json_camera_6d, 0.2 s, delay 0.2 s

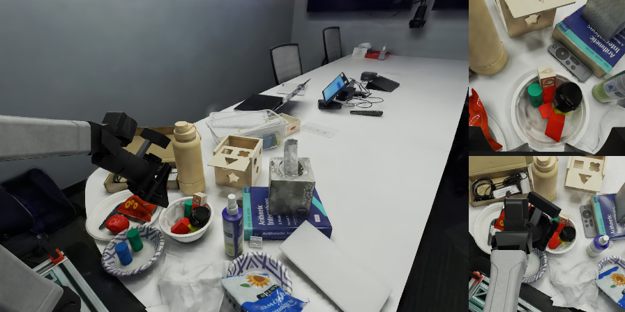R -192 117 622, 53 46 71, 69 25 -68, 44. Camera 558, -3 -85 -52
{"arm": {"position": [-0.192, 0.117, 0.622], "rotation": [0.489, -0.854, 0.180, 0.690, 0.253, -0.678], "gripper": 0.044}}

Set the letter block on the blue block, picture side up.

{"arm": {"position": [-0.159, 0.091, 0.649], "rotation": [0.535, -0.738, 0.411, 0.778, 0.240, -0.581], "gripper": 0.044}}
